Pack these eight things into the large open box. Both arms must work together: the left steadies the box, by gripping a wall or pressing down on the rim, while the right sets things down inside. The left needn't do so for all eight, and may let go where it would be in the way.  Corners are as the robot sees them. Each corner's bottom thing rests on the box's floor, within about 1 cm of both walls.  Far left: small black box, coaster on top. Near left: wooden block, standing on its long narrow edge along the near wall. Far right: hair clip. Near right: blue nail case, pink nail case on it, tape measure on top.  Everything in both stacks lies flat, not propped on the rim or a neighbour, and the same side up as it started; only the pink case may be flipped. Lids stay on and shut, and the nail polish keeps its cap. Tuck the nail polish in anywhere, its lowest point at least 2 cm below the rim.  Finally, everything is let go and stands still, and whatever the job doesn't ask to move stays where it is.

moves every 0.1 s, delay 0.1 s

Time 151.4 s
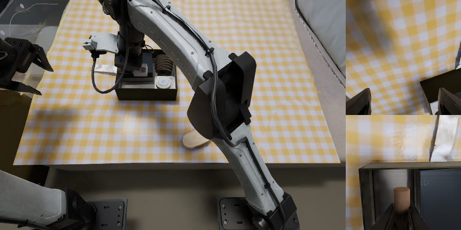C566 R463609330467594506497493600015 L417598311516598508525488596066

R502502500
R501505501
R501504501
R501504501
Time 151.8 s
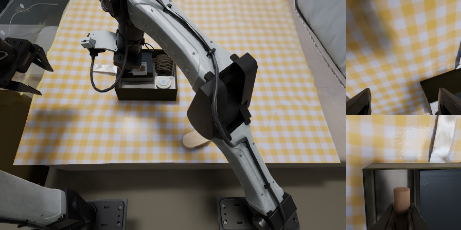C566 R463608329467594505497493600015 L417598311516598508525488596066

R500503502
R500501502
hold
hold
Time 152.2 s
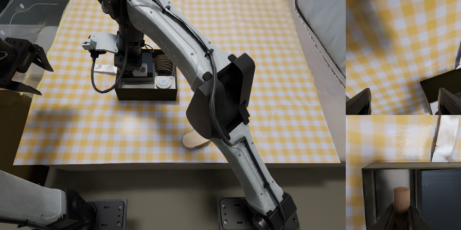C566 R463610329468595505497494600015 L417598311516598508525488596066

R500498501
R501498501
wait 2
R501509501499500499490
R501520500497500498490
R500532501497500497490
R498537503497500497490
R497528505
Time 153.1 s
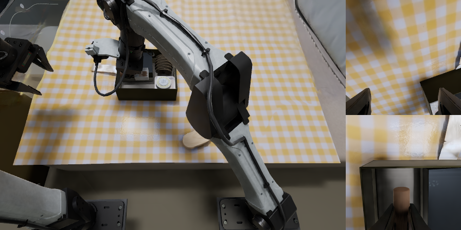C566 R464617328472596500497499600015 L417598311516598508525488596066

R496523508
R496524507
R497525506
R497520506
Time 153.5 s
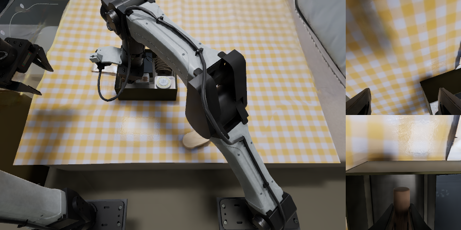C566 R463623329472596500497499600015 L417598311516598508525488596066

R497515506
R497513505
R497512504
R499515503
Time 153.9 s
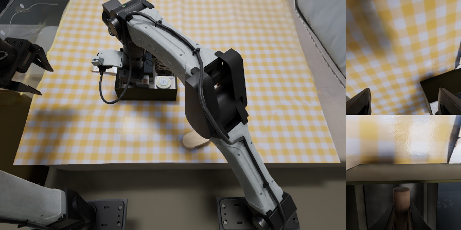C566 R462626330472596500497499600015 L417598311516598508525488596066

R499515502
R498512503
R498508503
R499505503
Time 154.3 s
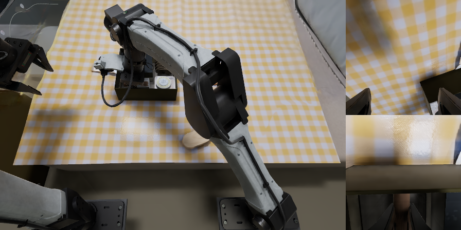C566 R462629330472596500497499600015 L417598311516598508525488596066

R499504502
R500504501
R500504501
R501504501
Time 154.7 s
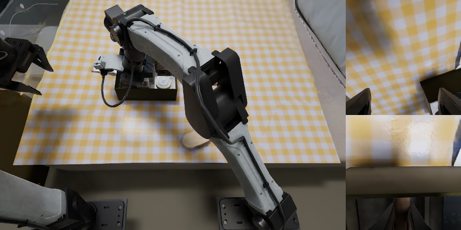C566 R462630330472596500497499600015 L417598311516598508525488596066

R500502501
hold
hold
hold
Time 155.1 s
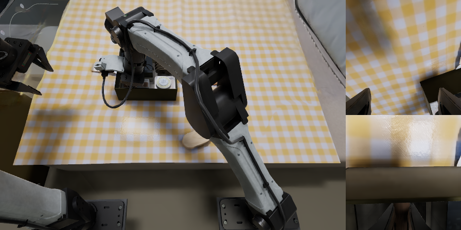C566 R462631330471596501497499600015 L417598311516598508525488596066

hold
hold
R501499500500500500514
R501499500500500500508
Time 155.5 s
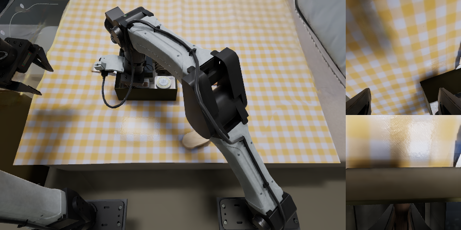C566 R462631330471596501497498600016 L417598311516598508525488596066

R500499500500499500505
hold
hold
hold
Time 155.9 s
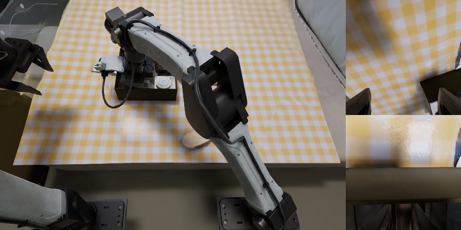C566 R462631330471596501496498600022 L417598311516598508525488596066

hold
R501487501502500501500
R501476502503500503500
R502456503506501505500
R504435504508501507500
R506417504510501510500
R506430504509501508500
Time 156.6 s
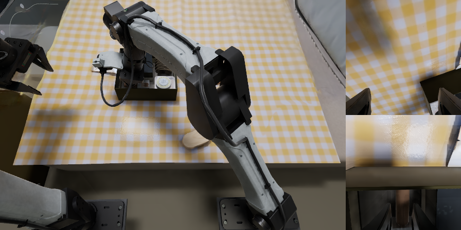C566 R462621331468595505496494600022 L417598311516598508525488596066

R508431504508501508500
R521451503504504506516
R535463503502508505516
R542472502500510504509
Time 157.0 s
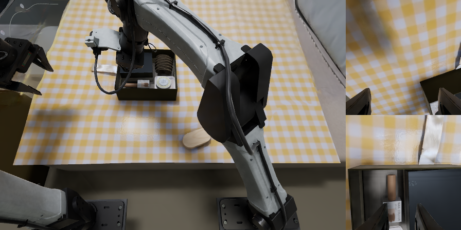C566 R467607332464593511499488599037 L417598311516598508525488596066

R543479506501511505520
R538486509501512506520
R538493508500513505511
R526491508501510505500
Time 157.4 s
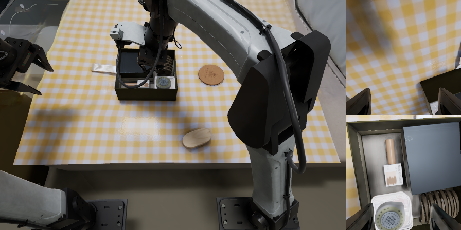C566 R482606333465593512510491599057 L417598311516598508525488596066

R527490508501511506520
R530489507501512506519
R538490506501514506510
R529489507502512505500
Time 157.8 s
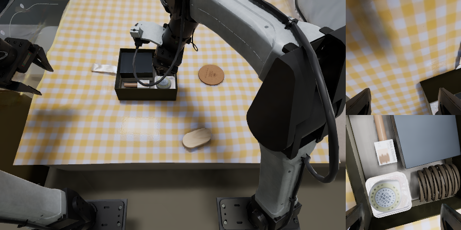C566 R493607335466593514521493598076 L417598311516598508525488596066

R529491508502512505522
R529494507501512505522
R537498506500514505512
R530496506500512505500
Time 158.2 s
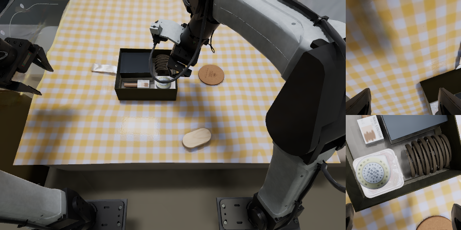C566 R505609336467593516531495595097 L417598311516598508525488596066

R529497507501511505500
R528500506502510505500
R533504505501511505500
R527500506502510505500
